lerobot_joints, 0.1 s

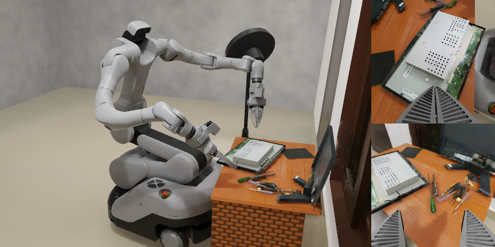R joints -55 -45 -9 -102 12 -47 57, 449 -189 122, 45 59 -67, 79 -61 0, 119. L joints 32 65 36 -95 -11 42 -74, 403 300 122, 19 -40 -90, -90 -44 0, 0. Base. Camera 1047 -1579 847, -47 81 -34, 86 51 0
{"right_j1.pos": -55.2, "right_j2.pos": -44.7, "right_j3.pos": -9.0, "right_j4.pos": -102.5, "right_j5.pos": 11.9, "right_j6.pos": -46.9, "right_j7.pos": 57.0, "right_grip.pos": 99, "left_j1.pos": 31.6, "left_j2.pos": 64.9, "left_j3.pos": 35.8, "left_j4.pos": -94.5, "left_j5.pos": -11.1, "left_j6.pos": 42.5, "left_j7.pos": -73.6, "left_grip.pos": 0, "forward.pos": 0.0, "left.pos": 0.0, "turn_left.pos": 0.0}

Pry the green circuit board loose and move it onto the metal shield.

{"right_j1.pos": -55.2, "right_j2.pos": -44.7, "right_j3.pos": -9.0, "right_j4.pos": -102.5, "right_j5.pos": 11.9, "right_j6.pos": -46.9, "right_j7.pos": 57.0, "right_grip.pos": 97, "left_j1.pos": 31.6, "left_j2.pos": 64.9, "left_j3.pos": 35.8, "left_j4.pos": -94.5, "left_j5.pos": -11.1, "left_j6.pos": 42.5, "left_j7.pos": -73.6, "left_grip.pos": 0, "forward.pos": -0.3, "left.pos": -0.1, "turn_left.pos": 0.0}
